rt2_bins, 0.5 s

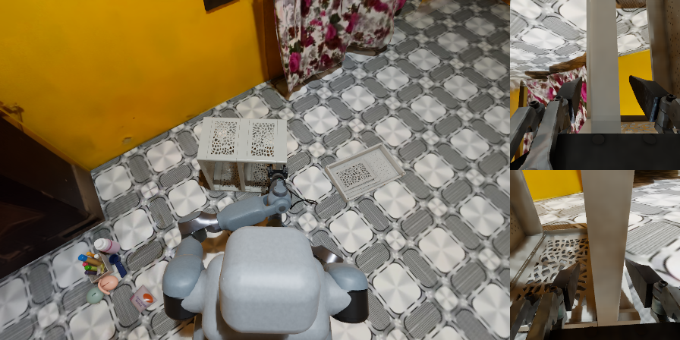R 568 -72 67, 96 -3 -29, -4 -100 0, 54. L 565 -70 341, 84 -3 -54, 4 100 0, 53. Camera 7 14 1444, 43 2 -90, 2 -100 -2

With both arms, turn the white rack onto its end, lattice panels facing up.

0 106 129 135 128 142 127 89 107 130 135 128 127 112 89
